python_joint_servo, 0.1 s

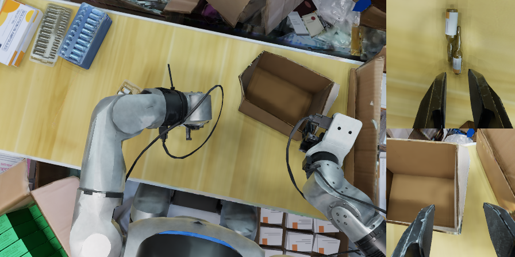R joints -13 -85 28 -42 108 8 -56, 270 -221 159, 70 -13 -70, -19 -98 0, 46. L joints -95 21 -112 13 93 -55 9, 250 38 28, -1 0 -100, 98 21 -1, 19. Camera 154 24 866, 9 1 -100, 18 -98 0
right.servo_j([-0.219, -1.491, 0.488, -0.731, 1.885, 0.147, -0.980])
right.gripper.move(0.046)
left.servo_j([-1.660, 0.373, -1.961, 0.221, 1.630, -0.958, 0.151])
left.gripper.move(0.019)

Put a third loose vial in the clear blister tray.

left.servo_j([-1.621, 0.352, -1.969, 0.258, 1.641, -0.937, 0.136])
left.gripper.move(0.020)
